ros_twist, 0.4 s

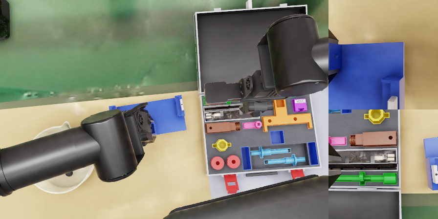R 280 -186 126, 0 0 -100, 99 -15 0, 13. L 274 74 56, -2 -25 -97, 100 -6 -1, 34. Camera 190 50 904, 15 -3 -99, -22 -98 0

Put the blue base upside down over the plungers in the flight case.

right_twist: {linear: {x: 0.000, y: 0.000, z: 0.000}, angular: {x: 0.00, y: 0.00, z: 0.00}}
right_gripper: {position: 0.018}
left_twist: {linear: {x: 0.002, y: 0.001, z: 0.003}, angular: {x: -0.01, y: 0.00, z: 0.01}}
left_gripper: {position: 0.000}
